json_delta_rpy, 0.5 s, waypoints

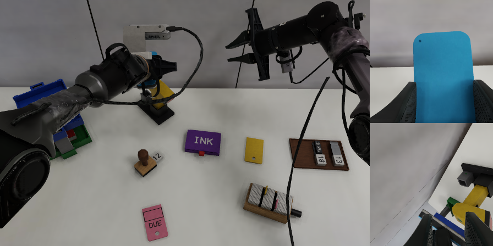R 571 -111 200, 36 70 -62, -74 -19 -65, 24. L 553 105 174, 74 -6 -67, -3 -100 6, 42. Camera -2 20 688, 59 -1 -80, -2 -100 0

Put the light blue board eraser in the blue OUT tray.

{"right": {"position": {"x": 0.0, "y": -0.1, "z": -0.2}, "grip": 0.25}, "left": {"position": {"x": -29.6, "y": 192.8, "z": -4.0}, "rotation": {"roll": 0.4, "pitch": 2.9, "yaw": 22.8}, "grip": 0.00}}
